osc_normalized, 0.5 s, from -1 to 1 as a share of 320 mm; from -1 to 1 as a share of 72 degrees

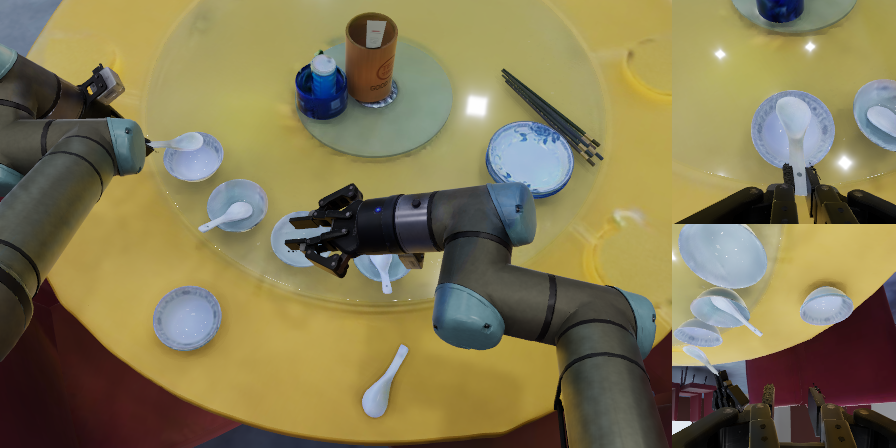R 449 96 262, -1 87 -50, -100 0 1, 31. L 611 421 160, 31 -34 -89, -74 -67 0, 12. Camera 84 -37 1003, 47 10 -88, 21 -98 0

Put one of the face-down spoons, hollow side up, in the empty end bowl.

[0.000, 0.000, 0.000, 0.000, 0.000, 0.000, 0.31, -0.001, -0.001, -0.182, 0.000, 0.000, 0.000, 1.00]
